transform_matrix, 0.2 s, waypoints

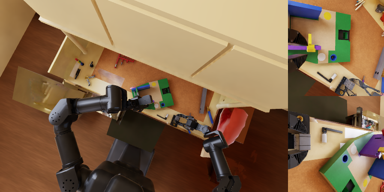R 470 -209 34, 2 71 -71, 100 -1 2, 32. L 480 53 160, 28 -40 -87, -81 -58 1, 18. Camera 413 46 1126, 11 4 -99, 38 -93 0
right matrix: -0.010 1.000 0.022 0.470 0.709 -0.008 0.705 -0.209 0.705 0.023 -0.709 0.034; gripper: 0.032
left matrix: 0.510 -0.814 0.279 0.480 -0.706 -0.581 -0.404 0.053 0.491 0.009 -0.871 0.160; gripper: 0.018

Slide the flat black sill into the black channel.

right matrix: -0.007 1.000 0.021 0.470 0.707 -0.010 0.707 -0.209 0.707 0.020 -0.707 0.049; gripper: 0.000
left matrix: 0.509 -0.814 0.279 0.479 -0.706 -0.580 -0.406 0.053 0.493 0.009 -0.870 0.160
